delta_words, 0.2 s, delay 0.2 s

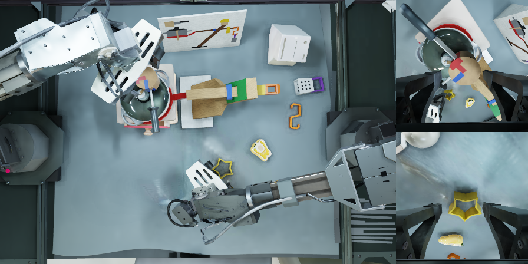R 68 805 -84, 19 97 16, -65 0 76, 56. L -103 593 137, 6 100 1, 58 -4 81, 60. Camera 848, 1 100 5, 100 -1 0

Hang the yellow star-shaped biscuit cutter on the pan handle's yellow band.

R right 6 down 32 away 9 cw 1 tipright 1 open 1 L left 4 up 42 near 11 tipaway 1 cw 6 tipright 1 open 1
